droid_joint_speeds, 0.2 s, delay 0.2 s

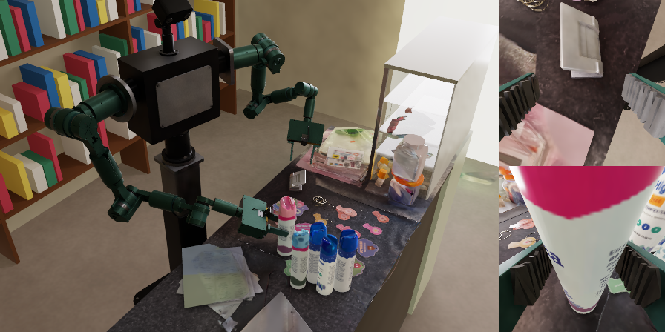R joints -85 105 82 -85 27 32 -43, 527 45 117, 65 66 -38, 71 -71 -2, 53. L joints 103 86 -121 -128 -45 100 47, 238 454 75, 30 -50 -81, -78 -62 9, 79. Torso joints 213. Base. Camera 1412 -945 1281, -60 56 -56, 68 73 0

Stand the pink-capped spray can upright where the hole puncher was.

[0.01, -0.02, -0.01, 0.01, 0.05, -0.03, -0.01, 0.35, 0.00, 0.00, 0.00, 0.00, 0.00, 0.00, 0.00, 0.00, 0.000, 0.000, 0.000, 0.00]
